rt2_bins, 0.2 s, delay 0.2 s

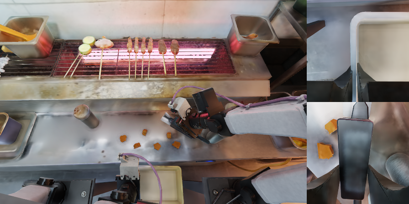R 232 -155 100, 26 41 -88, 84 -54 -1, 38. L 15 60 60, 46 -10 -88, -2 -100 10, 4. Camera 42 -5 699, 47 -2 -88, -1 -100 1

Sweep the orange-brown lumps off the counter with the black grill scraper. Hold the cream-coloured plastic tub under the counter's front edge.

0 128 128 128 128 128 128 255 124 122 108 128 127 128 255
